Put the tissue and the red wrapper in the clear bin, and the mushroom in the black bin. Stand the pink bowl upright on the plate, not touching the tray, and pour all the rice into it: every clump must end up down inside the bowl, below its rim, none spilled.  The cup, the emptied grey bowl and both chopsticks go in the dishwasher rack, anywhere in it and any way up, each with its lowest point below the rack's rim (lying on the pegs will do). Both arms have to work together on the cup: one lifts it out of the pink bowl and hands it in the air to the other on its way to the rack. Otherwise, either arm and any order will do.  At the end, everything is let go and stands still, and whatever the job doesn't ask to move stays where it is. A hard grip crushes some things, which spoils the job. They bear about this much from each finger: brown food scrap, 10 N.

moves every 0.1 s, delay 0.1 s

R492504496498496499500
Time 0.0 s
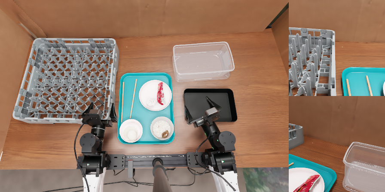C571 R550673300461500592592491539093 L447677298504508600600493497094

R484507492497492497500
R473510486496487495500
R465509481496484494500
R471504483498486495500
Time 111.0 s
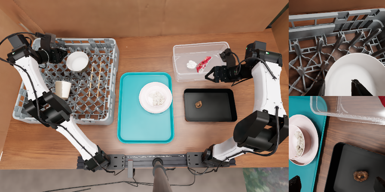C571 R571677330450584522587546520068 L393677367534569564594479472027

hold
hold
hold
hold
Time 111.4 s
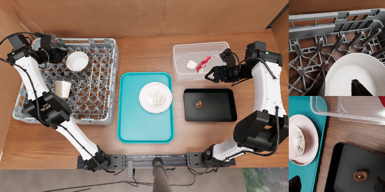C571 R571677330450584522587546520068 L392677367534569564594479472027

done
